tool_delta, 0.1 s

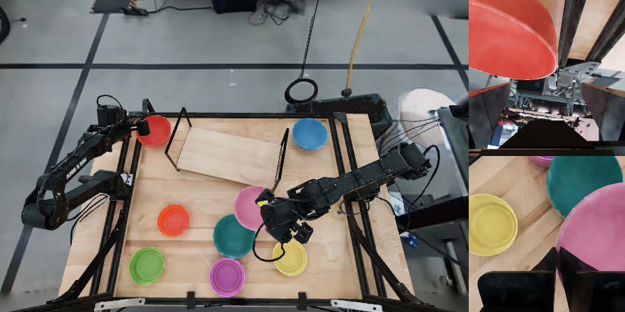R 121 776 124, -29 95 -11, -75 -15 65, 2. L -408 828 516, 11 70 71, -99 15 0, 80. Camera 932, 0 91 42, 100 0 0

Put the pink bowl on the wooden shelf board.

R505507499500500500498 L500500500500500500500
